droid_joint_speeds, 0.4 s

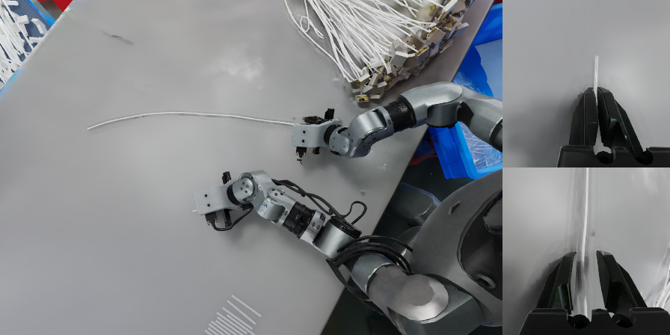R joints -65 -23 65 11 69 58 -49, 329 -63 17, 65 -9 -75, 53 -66 53, 19. L joints -51 1 28 32 -27 27 60, 361 244 11, 34 55 -76, 86 -51 2, 3. Camera 245 226 773, 14 -15 -98, -73 -68 0

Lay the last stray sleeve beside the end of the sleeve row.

[-0.01, 0.01, 0.00, 0.01, 0.00, 0.00, -0.02, 0.74, 0.24, -0.01, -0.06, -0.67, -0.09, 0.45, 0.07, 1.00]
